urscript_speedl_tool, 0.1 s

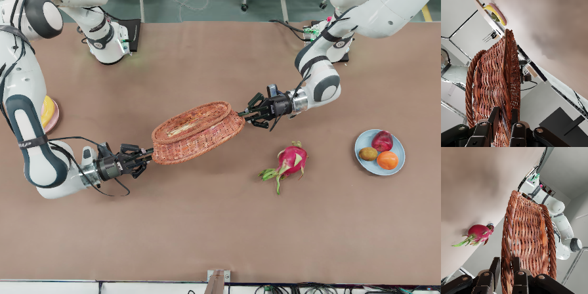R -250 852 287, 93 8 37, -17 -77 61, 18. L 64 836 415, -95 3 -31, 23 74 -64, 16. Camera 1050, -1 94 34, 100 2 0

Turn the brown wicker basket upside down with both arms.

speedl(in_tool([0.029, -0.071, -0.008, 0.17, 0.04, 0.85]), a=5) # right
rq_move(255) # right
speedl(in_tool([0.029, 0.070, 0.010, -0.17, 0.04, -0.87]), a=5) # left
rq_move(254) # left
